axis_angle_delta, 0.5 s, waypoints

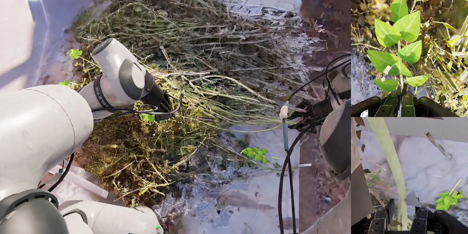R 501 -296 91, -7 57 -82, -99 -12 0, 37. L 391 160 226, -3 -40 -91, 99 13 -9, 5. Camera 65 -4 915, 42 19 -89, 22 -97 -11

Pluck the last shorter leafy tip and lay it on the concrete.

right position: 0.3 -3.2 4.8; rotation: -0.33 -0.83 0.45 0.1; gripper: 3.6
left position: -4.4 -14.3 -0.9; rotation: -0.07 -0.51 0.86 0.4; gripper: 0.5
